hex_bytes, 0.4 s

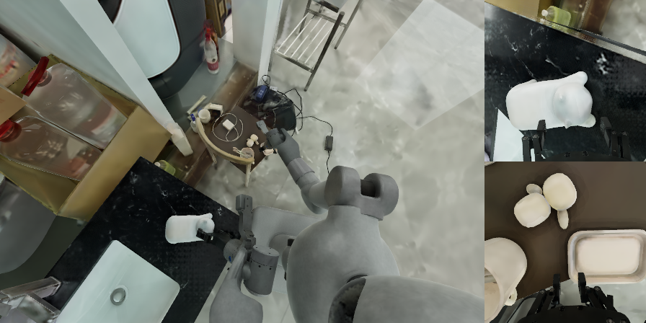R 132 1120 446, -10 98 19, 90 1 43, 22. L -99 676 -20, -55 79 28, 81 59 -9, 70. Camera 750, 0 95 31, 100 0 0

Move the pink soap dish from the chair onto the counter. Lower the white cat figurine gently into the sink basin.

7EB8128227DF7ED820AFF81B8297FE80E7F3807000
